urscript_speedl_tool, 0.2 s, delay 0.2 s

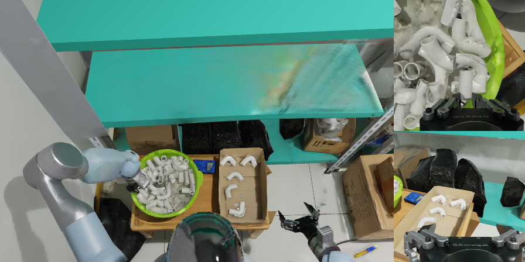R 330 1171 343, -23 56 79, 96 -1 29, 104. L -279 1344 468, -1 100 1, -64 0 -77, 20. Camera 1428, -2 87 50, 100 2 0

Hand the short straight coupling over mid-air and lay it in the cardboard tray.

speedl(in_tool([0.036, -0.073, 0.070, 0.13, -0.06, 0.71]), a=5) # right
rq_move(35) # right
speedl(in_tool([0.006, -0.003, -0.136, 0.00, 0.00, 0.00]), a=5) # left
rq_move(255) # left
